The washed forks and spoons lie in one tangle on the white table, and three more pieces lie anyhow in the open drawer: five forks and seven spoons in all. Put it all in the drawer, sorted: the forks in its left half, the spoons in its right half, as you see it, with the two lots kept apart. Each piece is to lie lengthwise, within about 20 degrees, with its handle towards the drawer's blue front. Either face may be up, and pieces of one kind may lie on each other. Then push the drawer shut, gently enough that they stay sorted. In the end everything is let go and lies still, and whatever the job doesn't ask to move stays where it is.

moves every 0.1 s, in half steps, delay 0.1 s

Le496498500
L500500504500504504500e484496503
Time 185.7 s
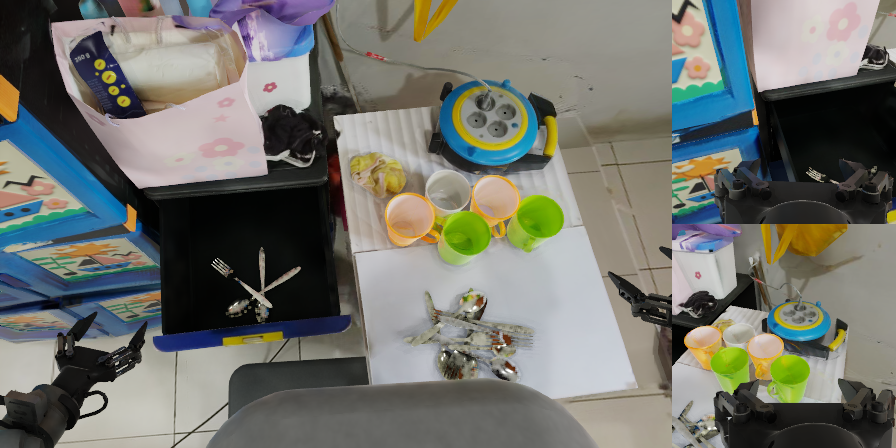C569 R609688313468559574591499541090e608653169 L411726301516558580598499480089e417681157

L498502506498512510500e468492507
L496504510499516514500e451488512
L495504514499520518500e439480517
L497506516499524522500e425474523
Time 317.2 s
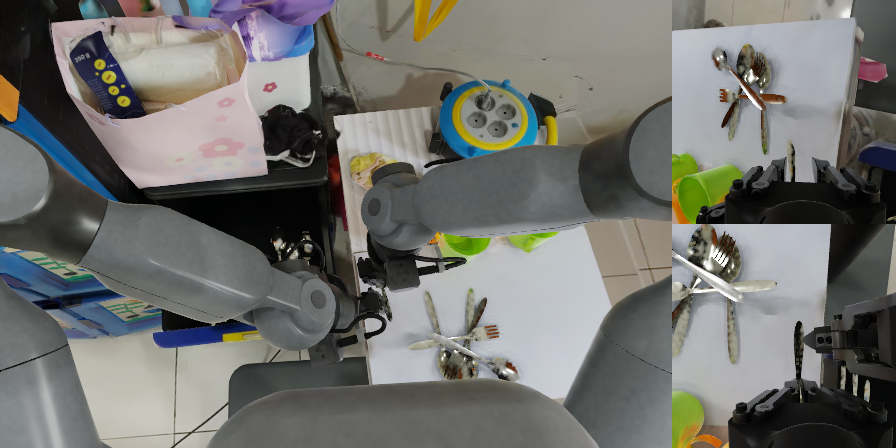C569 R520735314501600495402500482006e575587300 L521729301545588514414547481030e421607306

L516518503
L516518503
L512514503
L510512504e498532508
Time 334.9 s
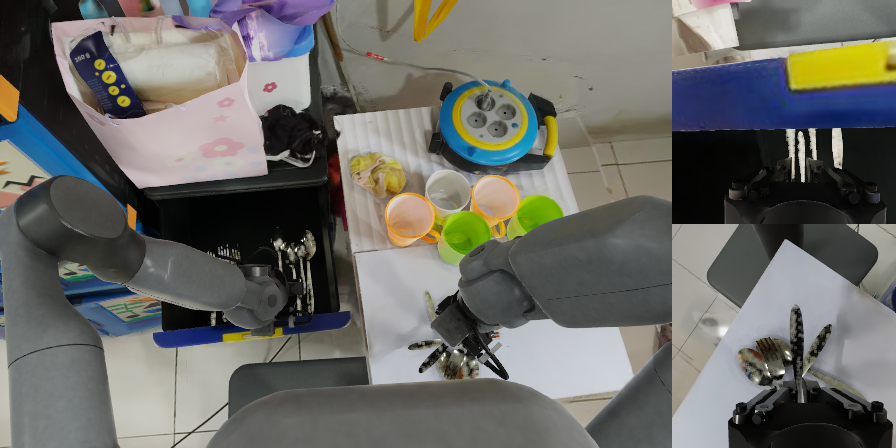C569 R549734292502600494431506572009e581572284 L479792329522594527402522502018e417647309

R483500513500484500492
R479500517502480500492
R473500515500476502492
R480500511500484500492
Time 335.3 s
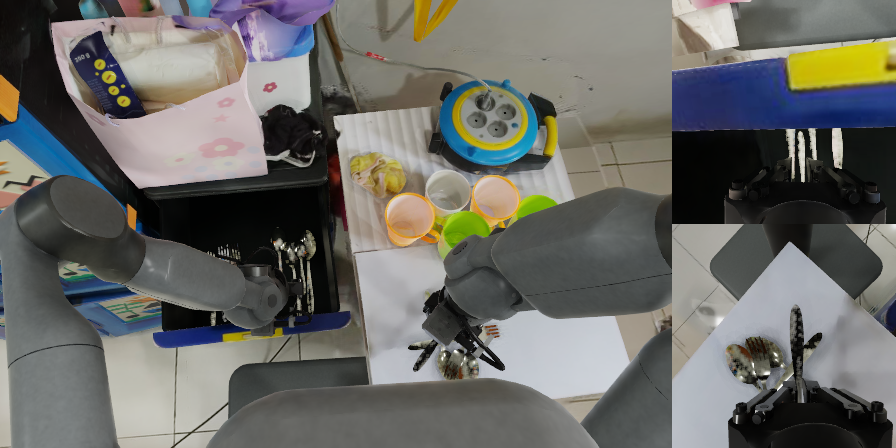C569 R544734294502600493421505562009e577573286 L479792329522594527402522502018e417647309

R481500515500484500492
R477500515500478502492e501510512
R473500519502476502492e503512514
R476500511500486502492
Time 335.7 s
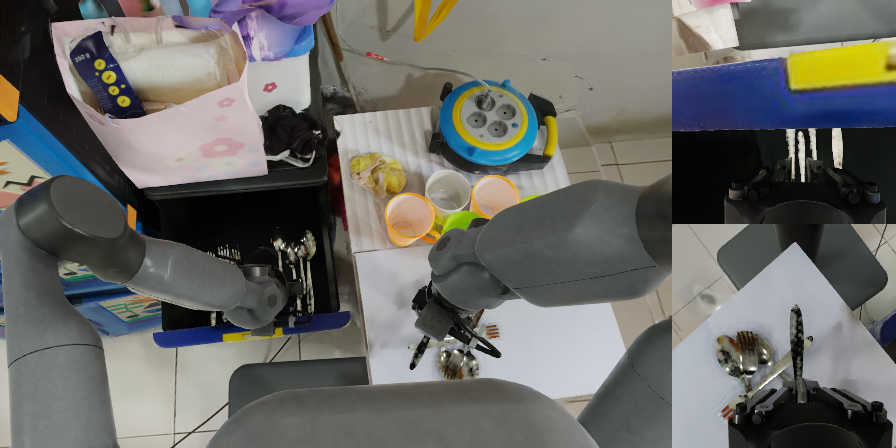C569 R540734297502600494413505549009e575574289 L479792329522594527402522502018e417647309

R478500511500486502492
R477502515500480502492
R473502517500476502492
R481500513502484500492e507514512
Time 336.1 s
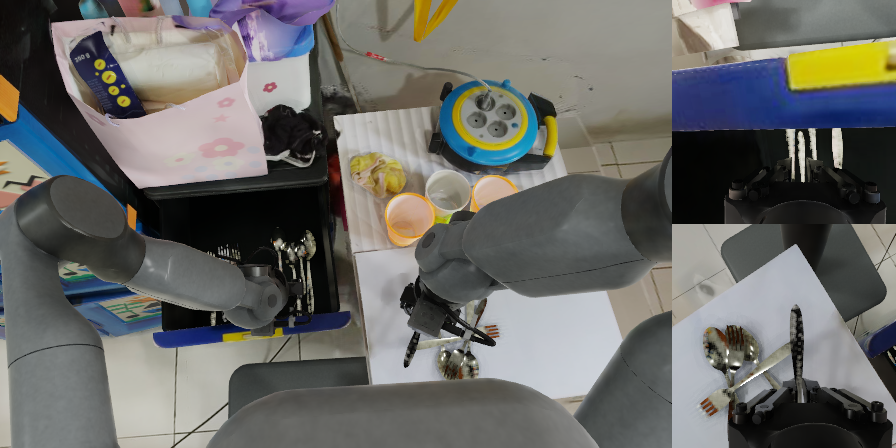C569 R536734299501600494408503538009e574575290 L479792329522594527402522502018e417647309

R481500513502484500492e511516512
R471500513500480504492
R471500517500478502492
R481500513500484500492
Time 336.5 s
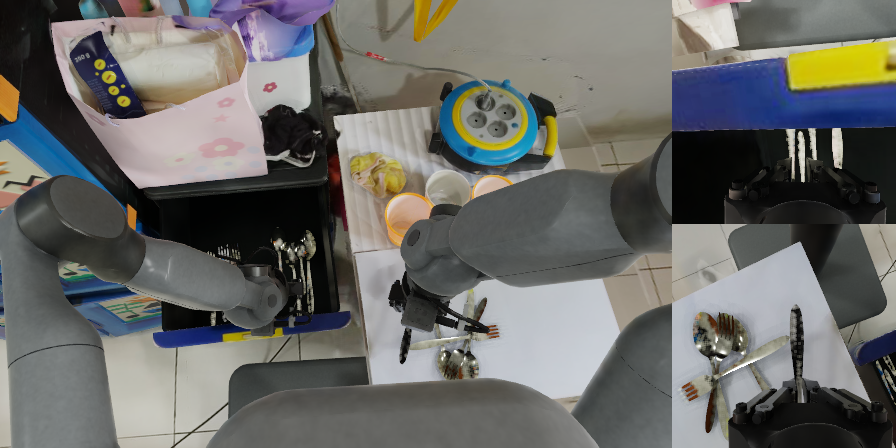C569 R531734301501600494403503524009e574578293 L479792329522594527402522502018e417647309

R479500513500484500492e507514512
R477500513500480502492e511518514
R471500513500482504492
R477500513500484502492
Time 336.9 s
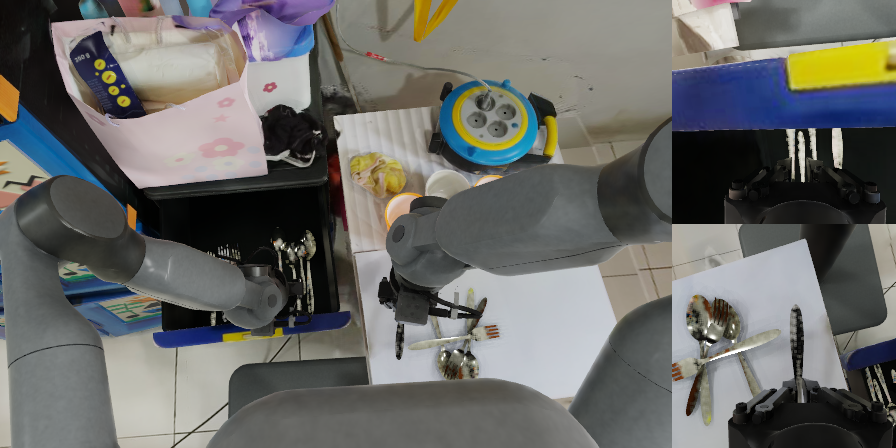C569 R527735303501600494401502513009e573579295 L479792329522594527402522502018e417647309

R479500513502484502492
R481500513502486502492e509516512
R482500509500488500492e513520513
R480500509500490502492
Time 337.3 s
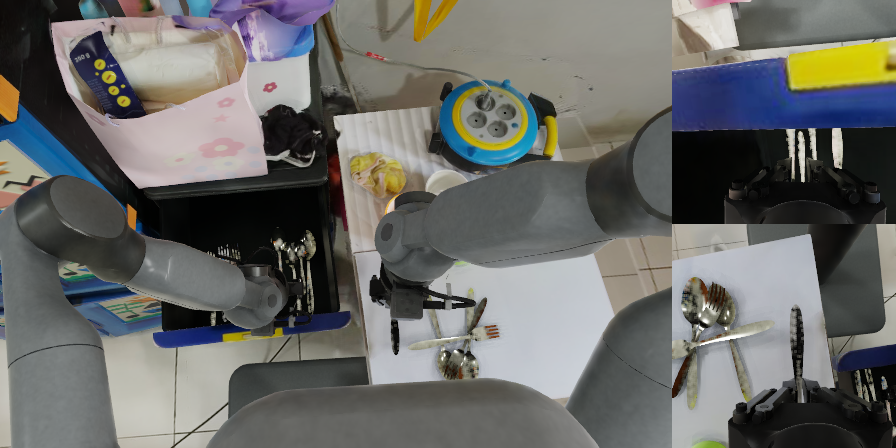C569 R524735305502600495400502503009e573581297 L479792329522594527402522502018e417647309

R482500509500490502492
R484500509500490502492
R486500507500492502492e508512508
R488500507500492500492e512514507
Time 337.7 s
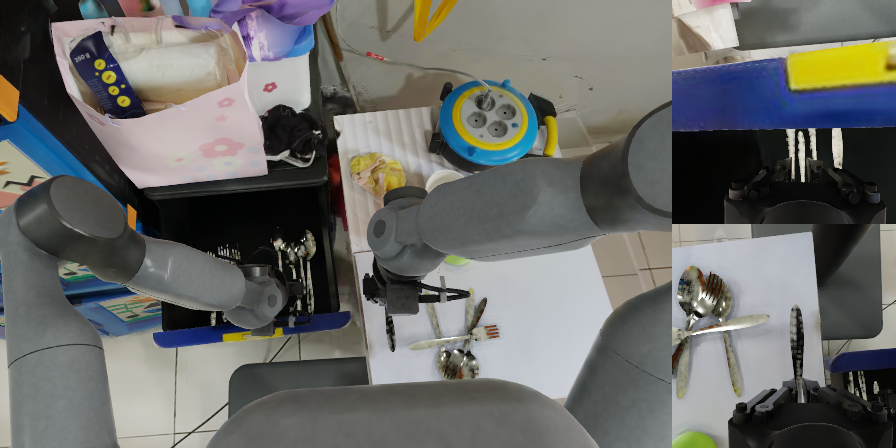C569 R522735306501600494400501495009e573583298 L479792329522594527402522502018e417647309

R488498507500494502492
R486498507502494502492
R486498507502492502492
R486500507500492500492
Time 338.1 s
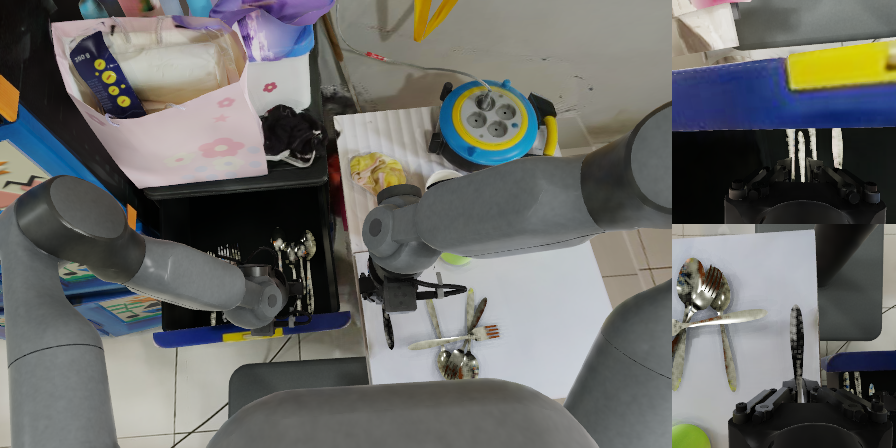C569 R520735307501600495401500490009e574585300 L479792329522594527402522502018e417647309

R488500507500492500492e504512508
R488500509500492500492e510514508
R486500507500494502492
R486498509502492502492
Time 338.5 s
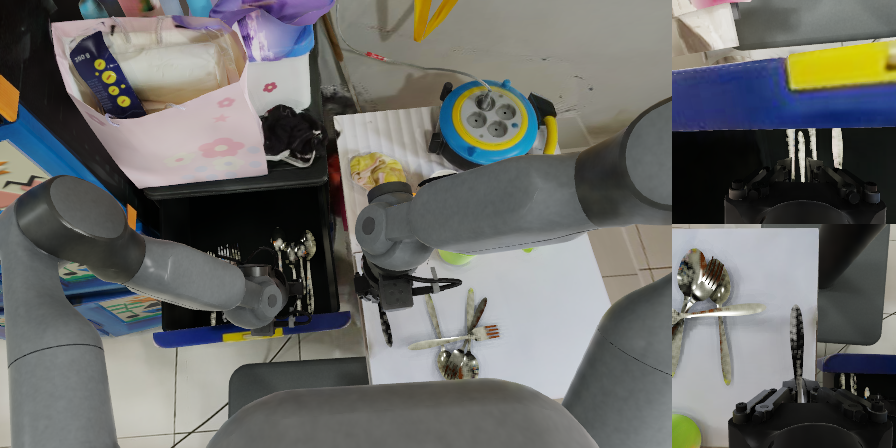C569 R519735308501600495401501485009e574586301 L479792329522594527402522502018e417647309

R488498505500492502492
R490498504
R494500504
R496500502
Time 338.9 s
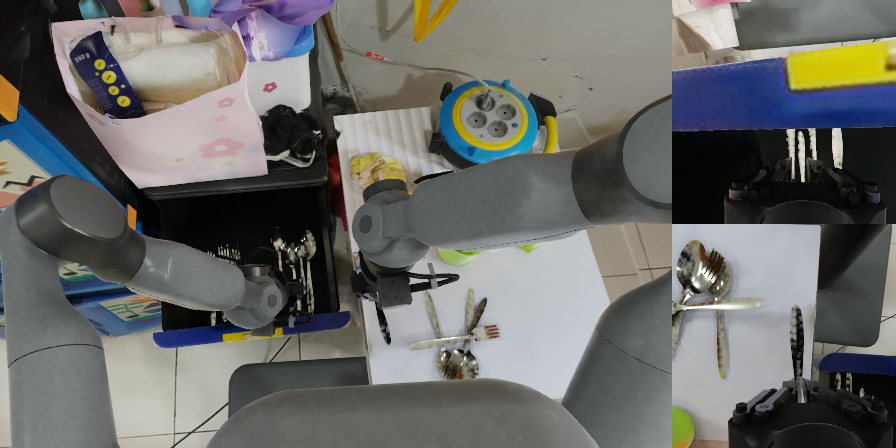C569 R517735308501600495402500482009e574587301 L479792329522594527402522502018e416646309

R496498502
R496498502
R496498502
R496498502
R496498502
hold
L504452500490496496513
L510406500482490493513
L523378511484488491509
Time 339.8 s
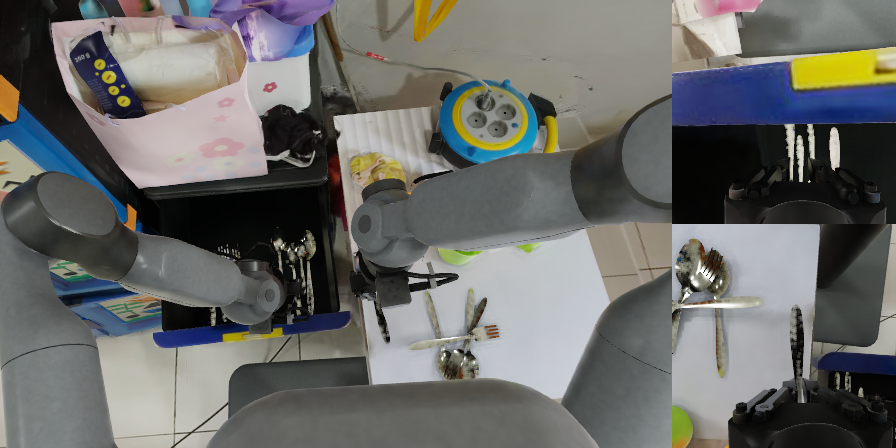C569 R517735309501600495402500482009e574587301 L479783328522595521403524497028e413640308

L528382497484490491500
L533386484485492489500
L539390474489494488500
L546400458494496490500
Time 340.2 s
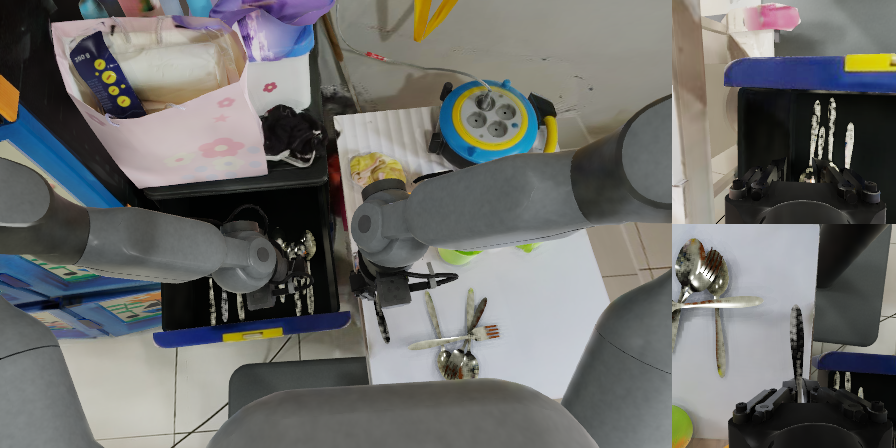C569 R517735309501600495402500482009e574587301 L486758324528595512406530486030e405624304

L554406448496496490500
L559414437498498490500
L559416435500500490500
L559418431500500492500
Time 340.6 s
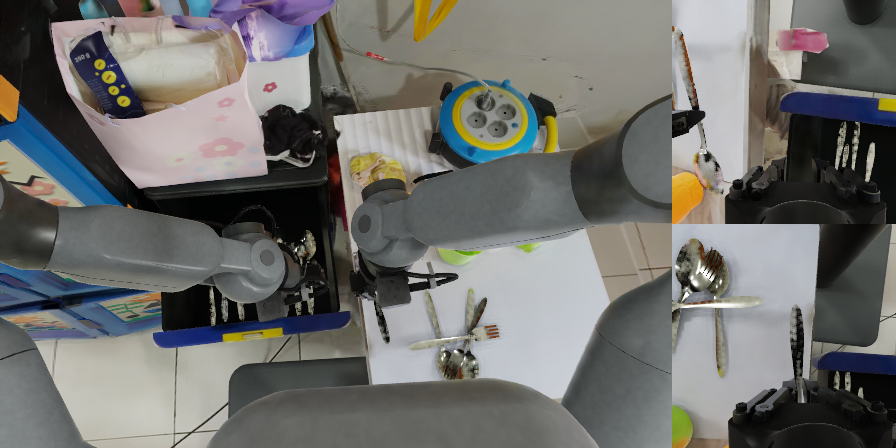C569 R517735309501600495402500482009e574587301 L495742314533594512408535483030e403616301

L557416433502498492500
L538450458500500494500
L515484483
hold
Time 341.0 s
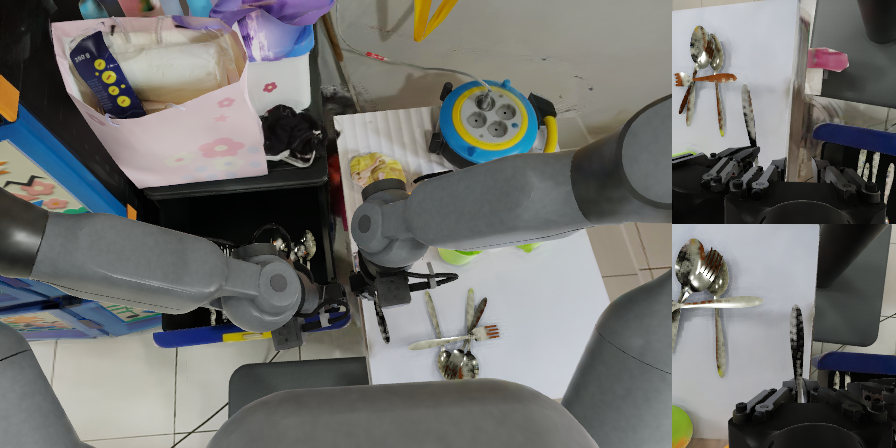C569 R517735309501600495402500482009e574587301 L502732305536592512409538482030e404613301

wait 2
L513492473500500498500
L524486447502500496500
L531484427500502494500
L522490447
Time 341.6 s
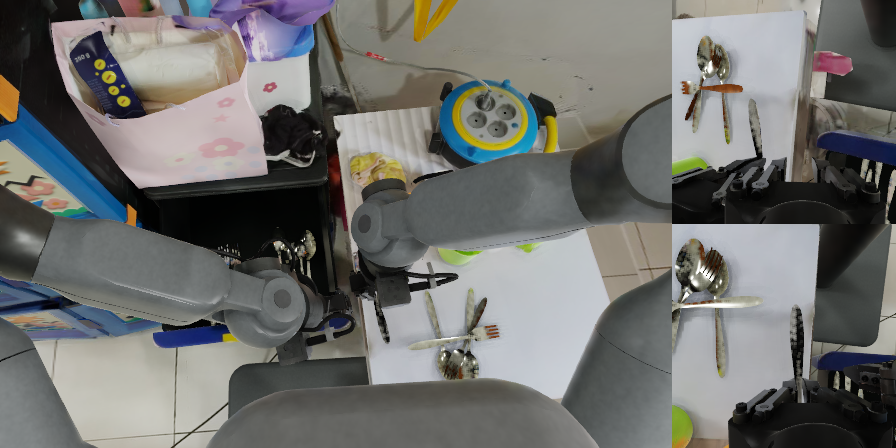C569 R517735309501600495402500482009e574587301 L506730297538591513410540481030e407614303

L539492472
L556492489
L558490493
L542494498
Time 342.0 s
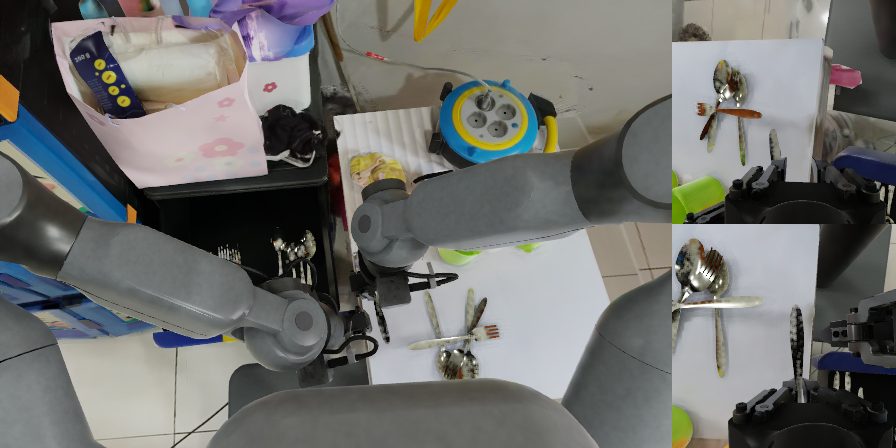C569 R517735309501600495402500482009e574587301 L515728294539591512410540482030e413615306

L530506501
L520516505
L514518505e504532508
L510514506e500532506
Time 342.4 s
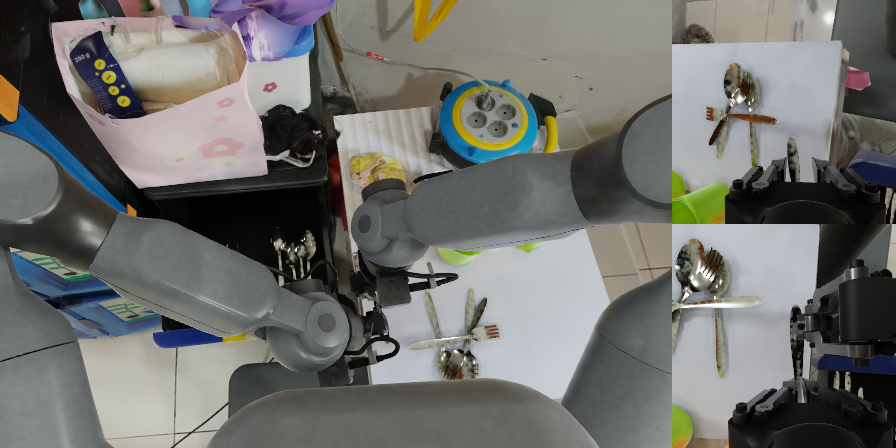C569 R517735309501600495402500482009e574587301 L520731294539591512410540482030e418619309

L510510504
L510508506
L508510504
L508510504
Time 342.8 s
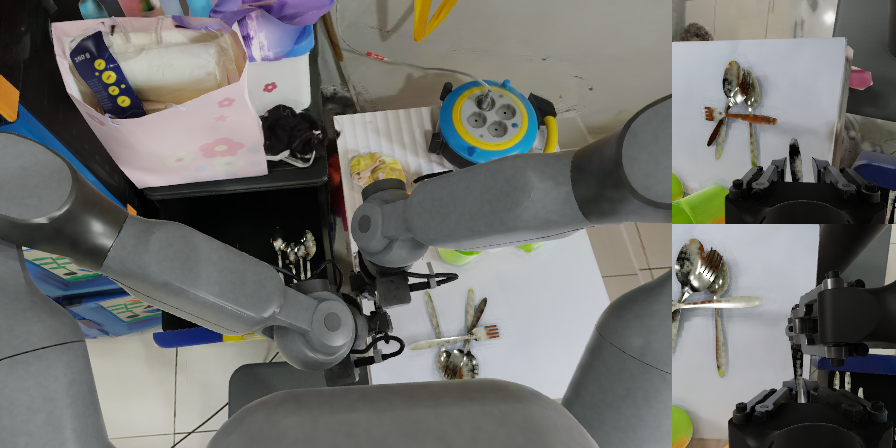C569 R517735309501600495402500482009e574587301 L521733294539591512410541482030e419623310

L508510504e496526502
L506506504e492528502
L504502502
hold
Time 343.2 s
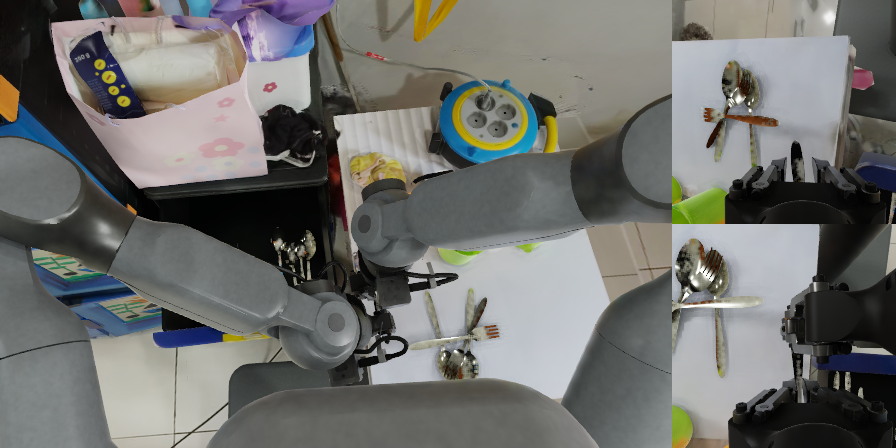C569 R517735309501600495402500482009e574587301 L522734295539591512410540482030e419626310

hold
hold
L500500502500498498469
L500500500500500498469
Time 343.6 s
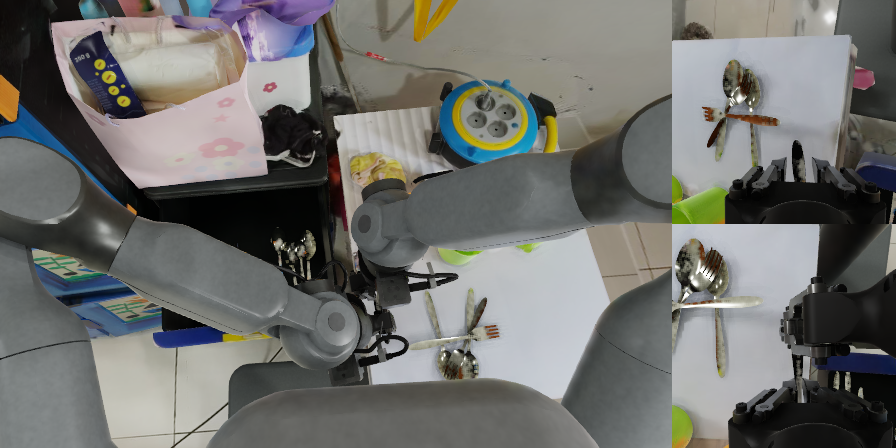C569 R517735309501600495402500482009e574587301 L522734295539591513411541481019e419626310

L500500498500500500481
L500500496500500500486
L500500496500500500486
L500500496500502500486
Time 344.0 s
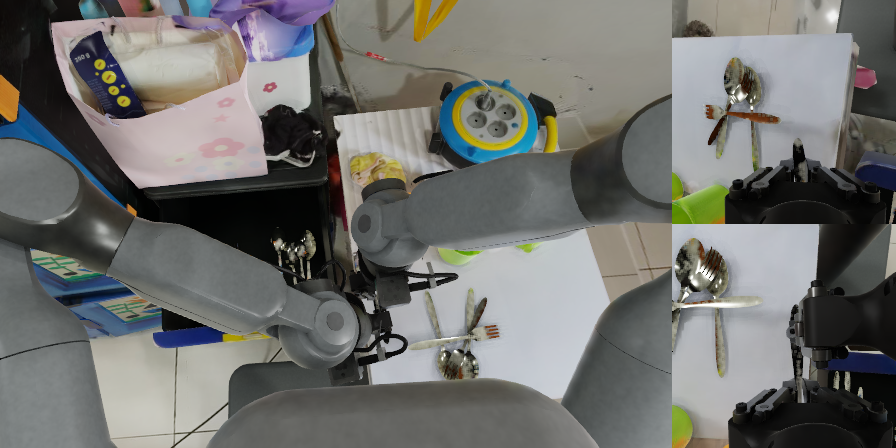C569 R517735309501600495402500482009e574587301 L522734295539591513411541481014e419626310

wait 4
R500500500500500500516
R500500500500500500516
R500500500500500500512
hold
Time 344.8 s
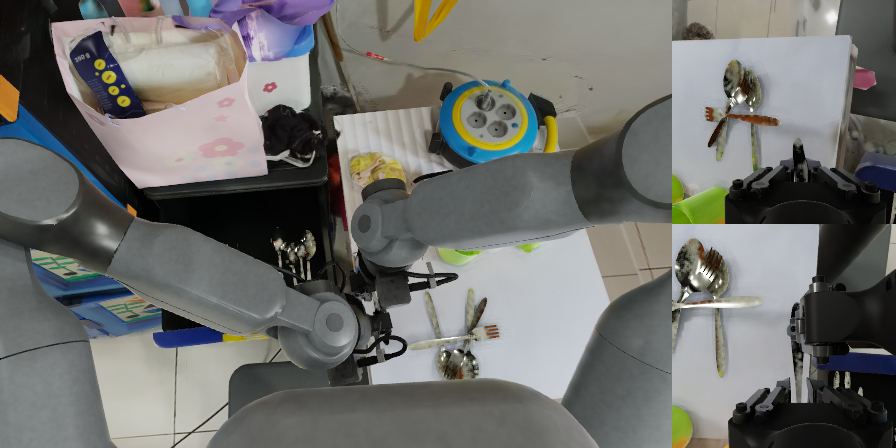C569 R517735309501600495402500482023e574587301 L522734295539591512411541482014e419626310

hold
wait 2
R500488500
R500476500
R498470502
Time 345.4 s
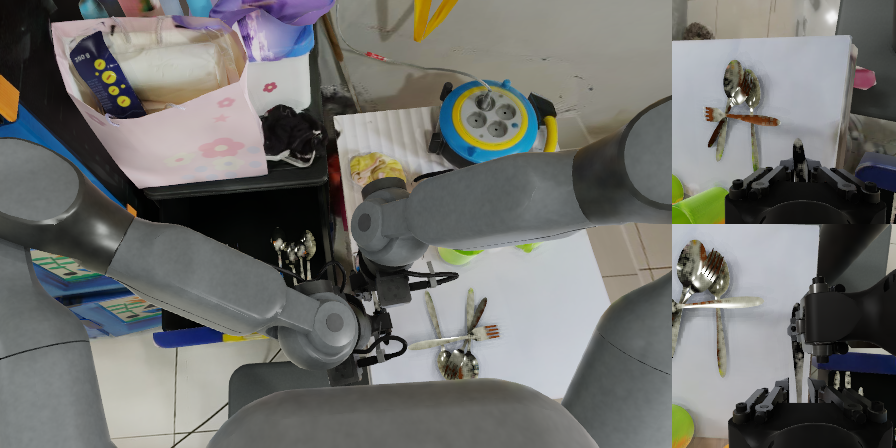C569 R517732309501600495402500482023e574585299 L522734295539591512411541482014e418627310

R498470502 Le490518498
R498478502 Le488522499
R508490494500508502500 L490500498
R517500485500516504500e538506490 L480498499
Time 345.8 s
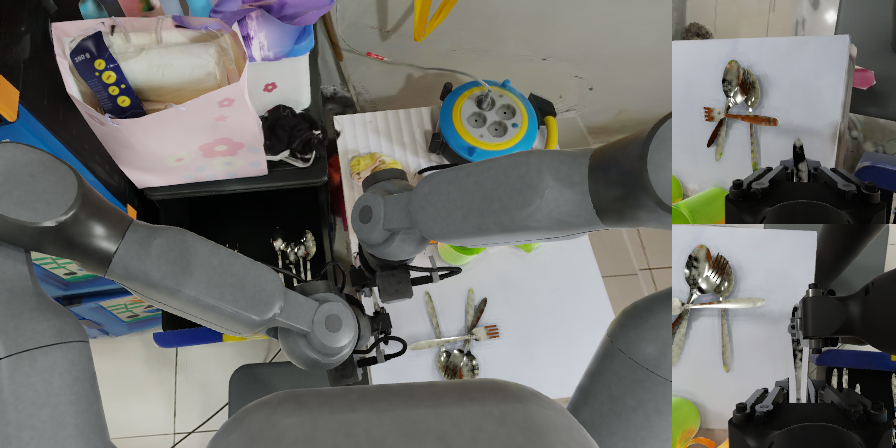C569 R517729309500600495401499484023e577583297 L522734295539591513411541482014e416629309

R525504481500518504500e544508488 L472500495
R523504481498518502500 L476500495
R523504481498518502500 L476502499
R525506481500518504500 L476502501e467508487
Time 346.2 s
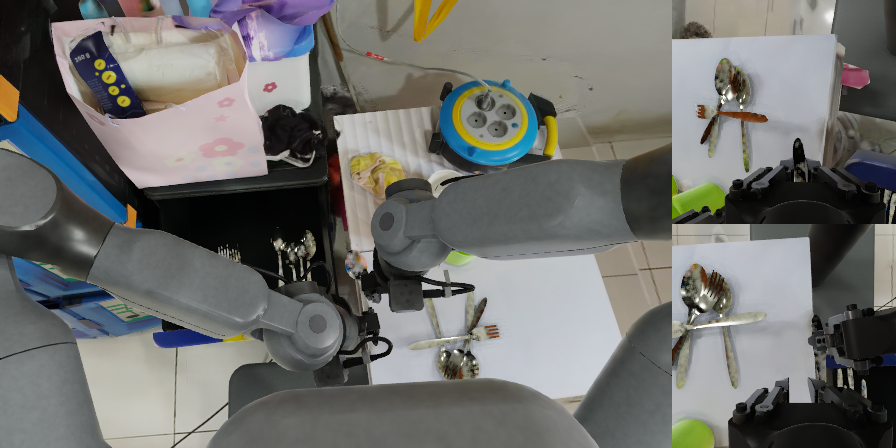C569 R522730306497600496400497498023e584584294 L516734295539591513411541482014e411628307

R525506479500518504500 L472502503e467508485
R523504481498516504500 L476502499
R521504481498518504500 L478504505
R523504481498520504500 L478506509500500502490
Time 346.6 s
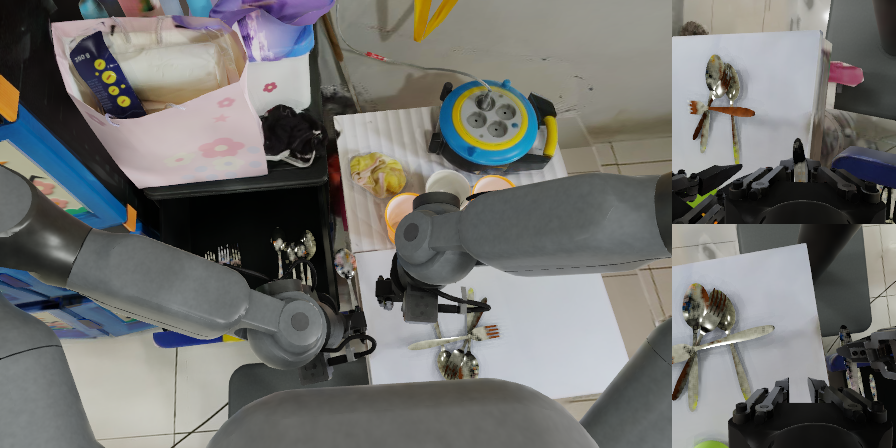C569 R527731302494600496401495510023e591585291 L511735296539591513411541482014e405628305

R523504479498518504500 L477508513
R521504483498518504500 L479506513500500502490
R519504483498516504500 L479508517498500502490
R519504483498516504500 L481508521500502504490
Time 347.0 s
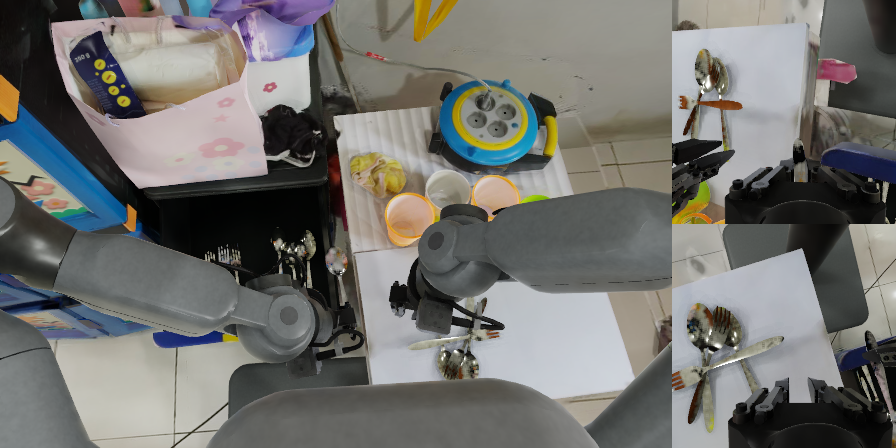C569 R531731299491600496403492522023e597586287 L507736298538592511410539483014e402627303

R519504483498516504500 L479510525
R519504483498516504500 L479510523e482502491
R515502485498514502500 L481510521498500502490
R511502487498512502500 L483510519
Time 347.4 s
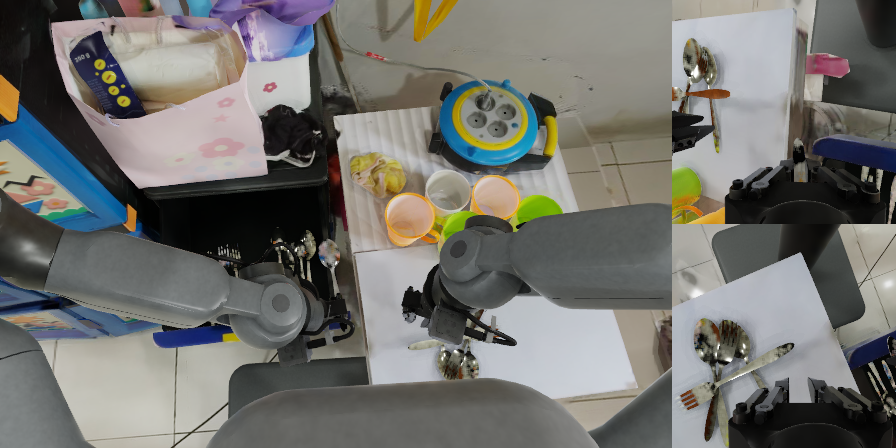C569 R535732297489599496405491531023e602587283 L504738301537592511409538484014e400627302

R511502487498510502500 L481510521500500504490
R513504487498510504500 L479510525
R511502487498510504500 L479510525
R512502489498512502500 L479510525500498502490
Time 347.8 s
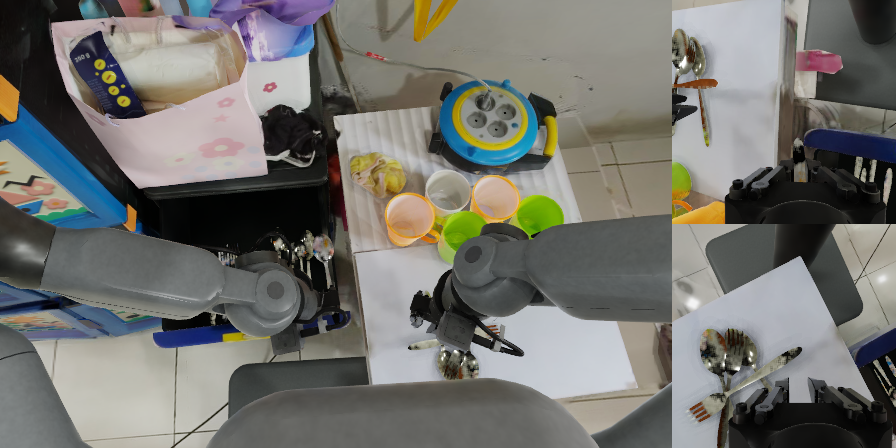C569 R537733295487599496408490537023e606588280 L500740305535593511408537484014e398626300

R512502489500510502500 L481510521500500504490
R512502489500510502500 L483508521
R506502492498506502500 L487506515
R504502494498506502500 L489506515
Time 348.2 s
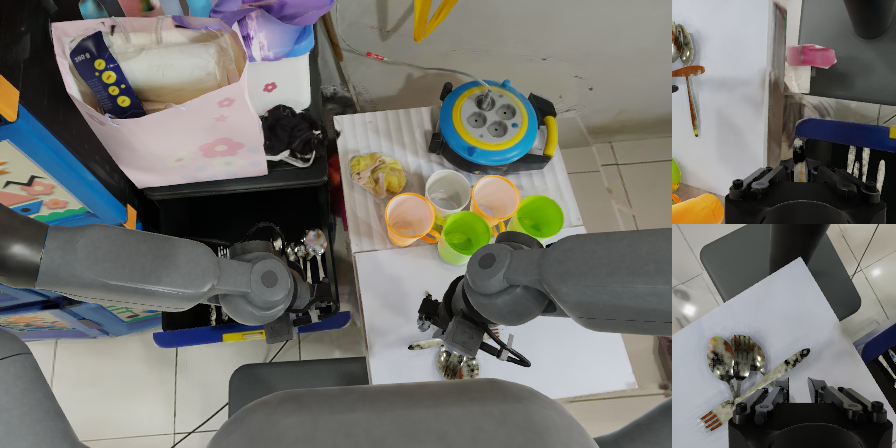C569 R539733293486599497410489543023e609589277 L497741309534593511408535484014e397626299

R506502494498506502500 L489506515498500502490
R508502494498506502500 L485506517
R506502492500506502500 L487506517
R506500494500506502500 L489506513
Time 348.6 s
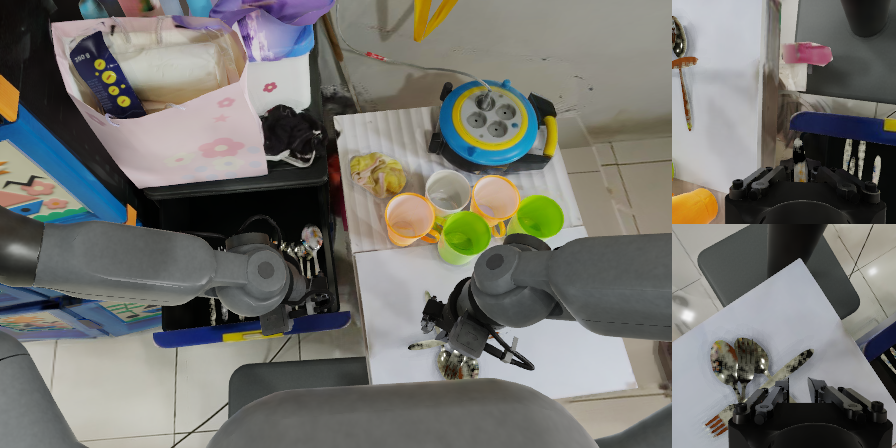C569 R541733292485599497412488546023e611590275 L495742311533594510407534484014e396626299

R506500494 L490504510500500502490
R504502496498504502500 L490504510
R504502494 L490504510
R504500494500504500500 L490504508
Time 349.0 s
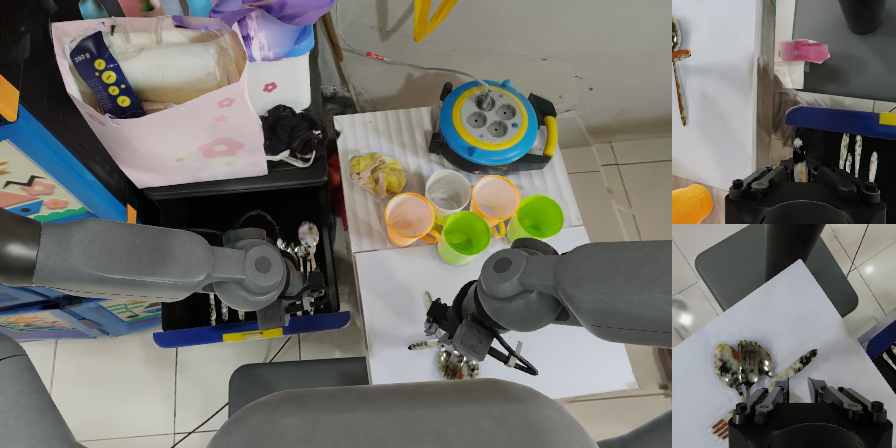C569 R542734292484599497414488549023e613590273 L493743313532594510407533485014e395625299

R504500496500506500500 L492504510
R502502494 L492504510500500502490
R504502496498504502500 L492504510
R504500494e515510485 L492504508
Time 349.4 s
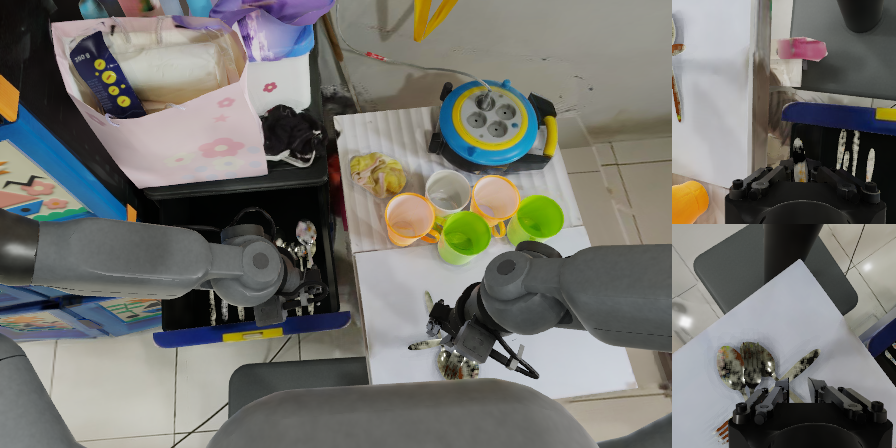C569 R543734291484599497415488551023e614591272 L492744314532594510407533485014e395625298

R504500496500504502500 L492504508
R502502496 L490504508
R504502494500504502500 L490504510500500502490
R504500496 L492504508
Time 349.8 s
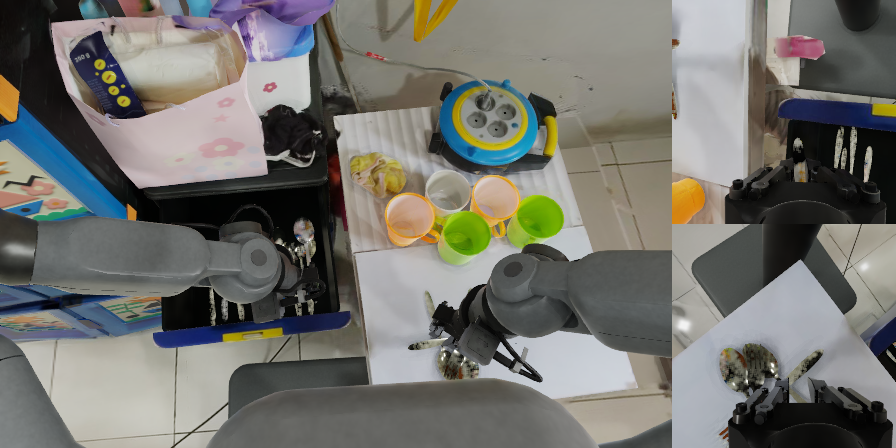C569 R544734290483599497416487553023e617592269 L491745315531595509407532485014e395625298

R502500498492550498500 L496502506
R500500498484594497500
R492500494480602499500e545560478
R490500496482604501500e545564478
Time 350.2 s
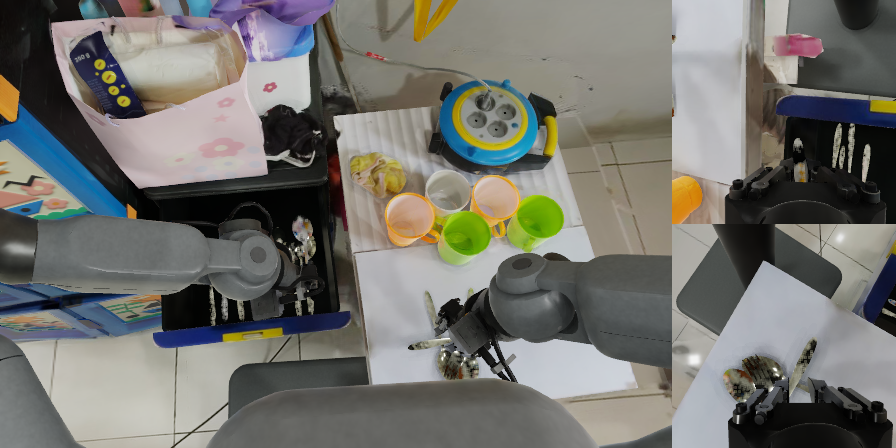C569 R545734290485599497467498594023e621598267 L491745316531595510407532485014e395625298

R488500499490560502500
R492500496498512502500
R496500498
hold
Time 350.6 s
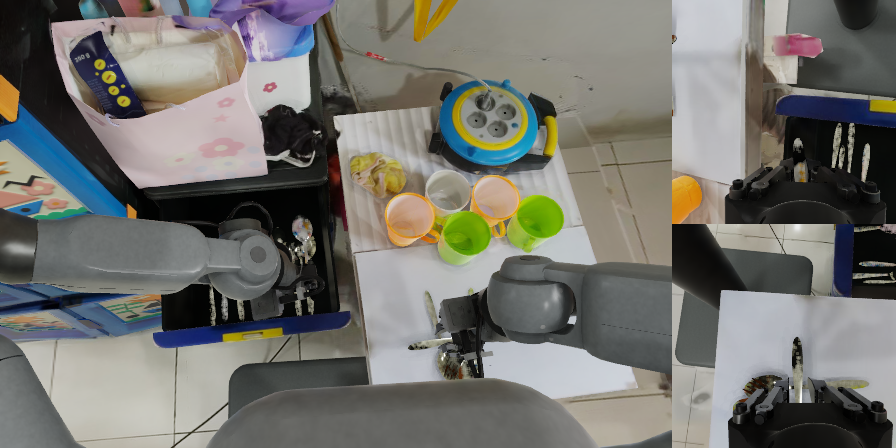C569 R544734290484599497482500598023e624603265 L491745316531595510406532485014e396626299

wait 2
L496518508e506506504
L485566527502496504490e523526517
L468626543506494508490e543552532
L450672550511496512490e560574539
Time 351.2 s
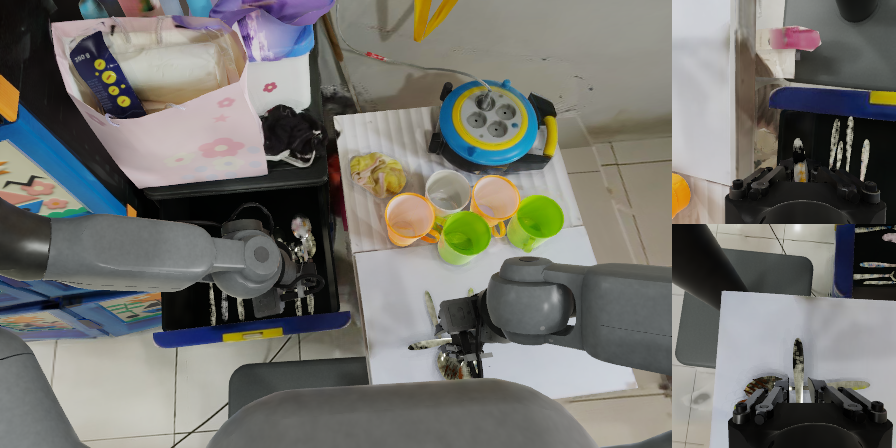C569 R544734290484599497482500598023e625603265 L488762323528595514406530485013e402634303

L434694551517502515490e572588539
L434690543519510515490e575594531
L443666531519516513490e571590519
L459624524518518509490e558574509
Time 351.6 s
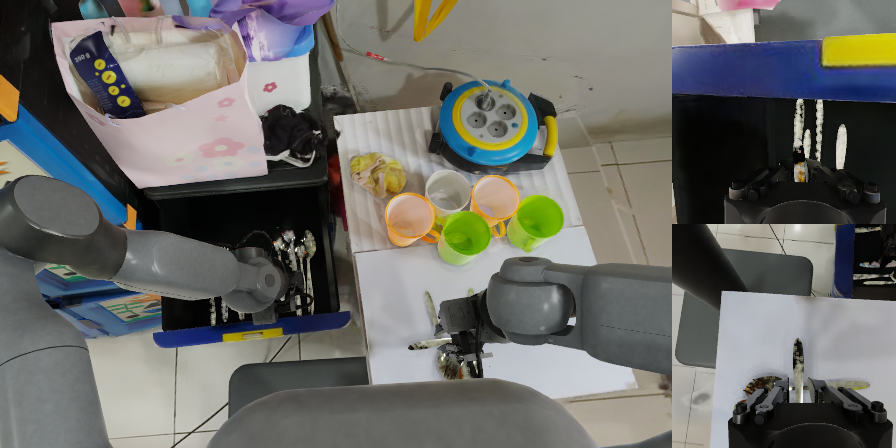C569 R544734290484599497482500598023e625603265 L477797331522594525403524498013e414648308

L475574513512512505490e536546504
L486528507504504502490e514518501
L498504504
hold
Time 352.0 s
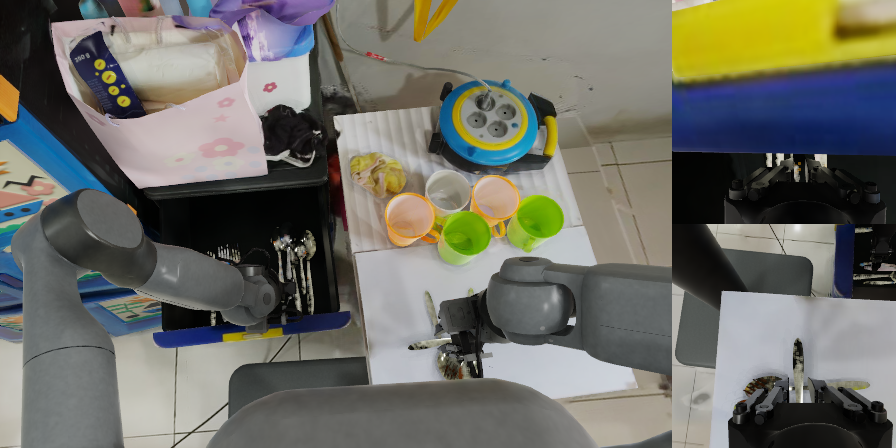C569 R544734290484599497482500598023e625603265 L475804332522594527402522502013e419655309

hold
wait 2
R498502500 L500500502500500500514
R494506502 L500500502500500500510
R494510500e471470529 L500500500500500500508
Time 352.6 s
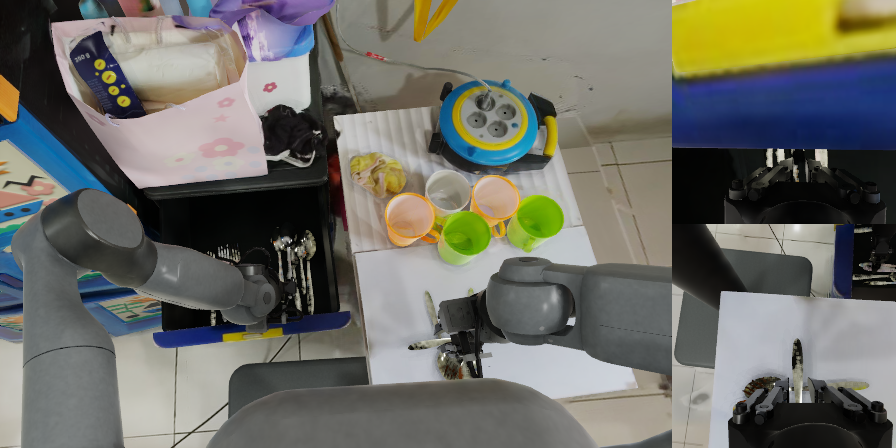C569 R543734290483599498482499598023e623602267 L475804332522594527402522502022e419654309

R496510500e461458534
R508516498 L496488496
R504518498 L494478492
R500512498e469474527 L494482492
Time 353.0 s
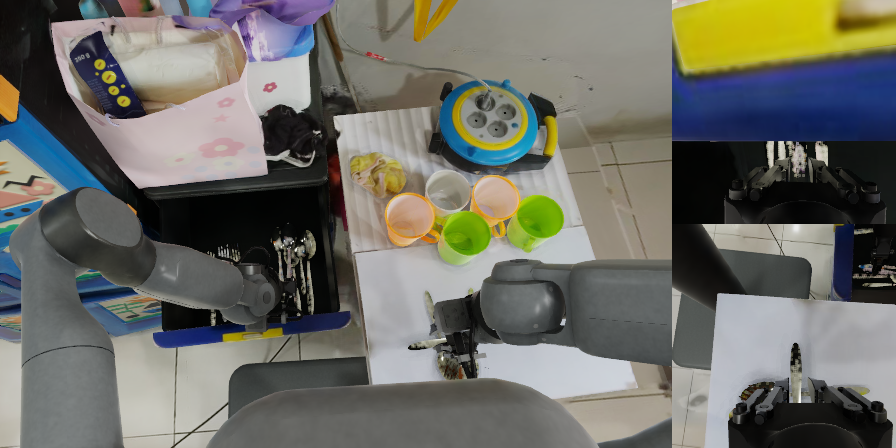C569 R542737290483599498481499598023e618598272 L475801332522594527403522502022e419653309

R500510500e461464528 L496486490
R510512500 L494484490
R506512498 L494482492
R502510498e471480521 L494482492
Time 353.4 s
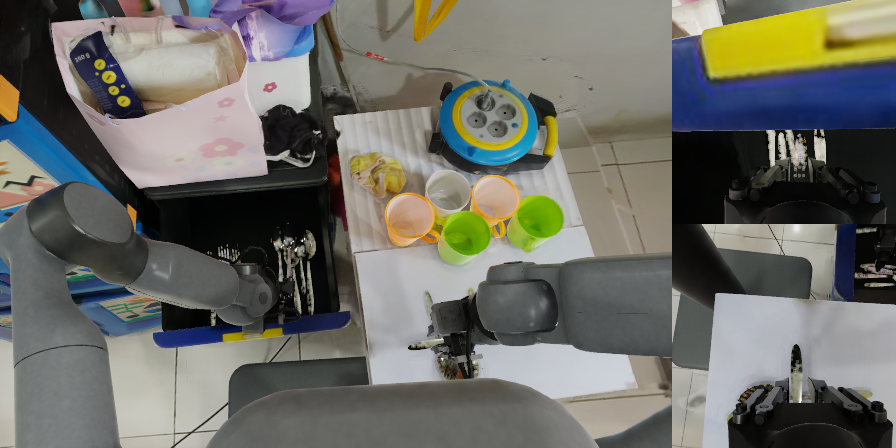C569 R541739290483598498482499598023e613594277 L474798331522594527403522502022e417649309

R500506500e465472522 L496488494
R510508500 L494490494
R506508500 L494490492
R504506500 L494488494
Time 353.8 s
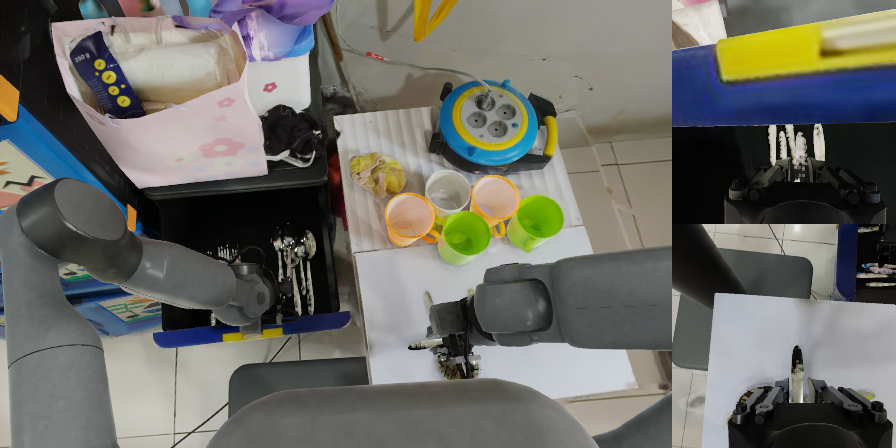C569 R542740289483599497481500598023e609592280 L473795330522594527403522502022e416647309

R502506500e475482515 L496490494
R502506502e471480517 L496490494
R508506500 L496492494
R504504500 L496492494
